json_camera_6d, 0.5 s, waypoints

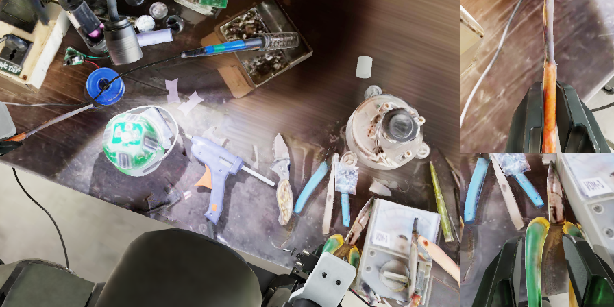R 147 151 972, 39 -58 72, 87 49 -8, 31. L -324 -19 1003, 49 -8 87, 40 91 -14, 9. Camera 1017, 0 -15 -99
{"right": {"position": [0.147, 0.151, 0.972], "rotation": [0.304, -0.653, -0.693, 0.868, 0.490, -0.081], "gripper": 0.031}, "left": {"position": [-0.324, -0.019, 1.003], "rotation": [0.777, -0.414, -0.473, 0.396, 0.907, -0.143], "gripper": 0.009}}

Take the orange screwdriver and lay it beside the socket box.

{"right": {"position": [0.142, 0.152, 0.975], "rotation": [0.305, -0.658, -0.689, 0.873, 0.482, -0.074], "gripper": 0.032}, "left": {"position": [-0.326, -0.018, 1.005], "rotation": [0.782, -0.416, -0.464, 0.397, 0.907, -0.143], "gripper": 0.000}}
